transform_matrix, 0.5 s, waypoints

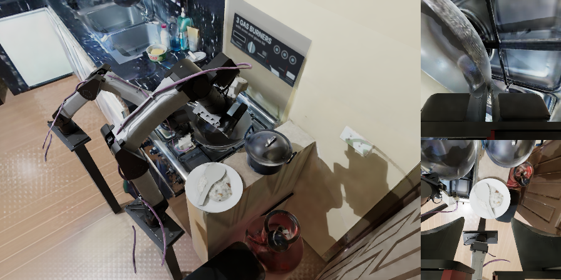R 273 -359 322, 51 -3 -86, -2 -100 2, 87. L 369 -115 24, 46 -25 -85, -75 40 -52, 4. Camera -155 -727 926, 47 44 -77, 69 -73 0
right matrix: 0.860 -0.023 0.510 0.273 -0.008 -0.999 -0.031 -0.359 0.511 0.023 -0.860 0.322; gripper: 0.087
left matrix: -0.469 -0.754 0.460 0.369 -0.883 0.396 -0.251 -0.115 0.007 -0.524 -0.852 0.024; gripper: 0.004

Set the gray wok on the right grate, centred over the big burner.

right matrix: 0.859 -0.023 0.511 0.273 -0.008 -0.999 -0.031 -0.359 0.511 0.023 -0.859 0.322
left matrix: -0.471 -0.764 0.442 0.372 -0.882 0.408 -0.234 -0.114 -0.002 -0.500 -0.866 0.031; gripper: 0.000
